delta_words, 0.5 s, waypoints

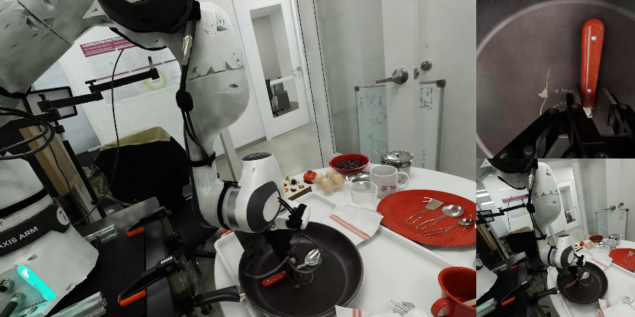R -7 524 485, -1 100 -2, -31 1 95, 23. Camera 548, -10 34 93, 96 27 0

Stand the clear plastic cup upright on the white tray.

R right 8 up 61 away 9 tipaway 1 cw 2 tipright 1 open 12
